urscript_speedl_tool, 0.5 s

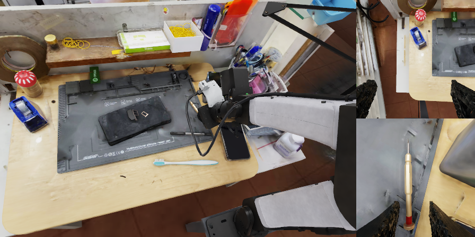R 161 540 333, -21 88 43, 87 -4 49, 39. L -334 238 135, -15 87 47, 96 2 27, 94. Camera 565, 11 86 50, 99 -13 0

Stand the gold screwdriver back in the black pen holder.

speedl(in_tool([0.000, 0.001, 0.000, -0.01, 0.00, 0.00]), a=5) # right
rq_move(152) # right
speedl(in_tool([0.000, 0.000, 0.000, 0.00, 0.00, 0.00]), a=5) # left
rq_move(0) # left
